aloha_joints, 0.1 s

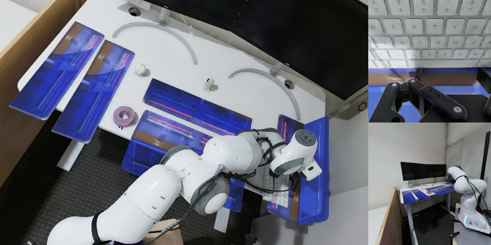R joints -49 58 -37 -67 18 139 39, 215 -827 7, -17 -43 -89, 92 -39 1, 87. Camera -10 -4 994, 42 -31 -85, -14 -95 28
[-0.850, 1.018, -0.644, -1.165, 0.308, 2.420, 0.678, 0.98]

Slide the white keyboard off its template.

[-0.821, 0.989, -0.654, -1.217, 0.302, 2.412, 0.689, 0.98]
